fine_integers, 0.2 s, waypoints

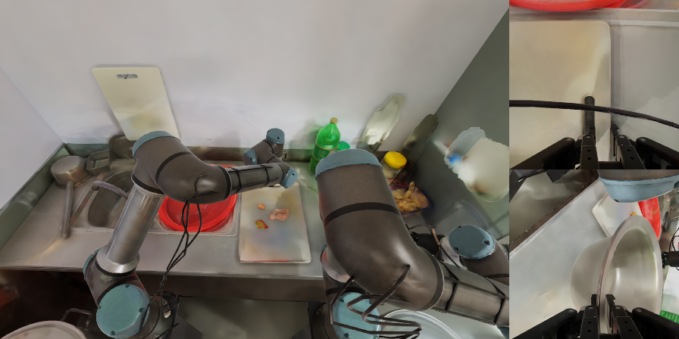R 259 -498 162, 50 51 -70, 50 49 72, 14. L 601 -105 20, 0 0 -100, 100 3 0, 21. Camera -111 -42 928, 66 2 -75, 3 -100 1
25943,-49764,16227,10166,24499,10367,1409,60065,-10497,2000,21866,22543,-53,2120

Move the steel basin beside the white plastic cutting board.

25946,-49861,17049,10185,24491,10337,9,60044,-10476,1952,21706,22638,29,0
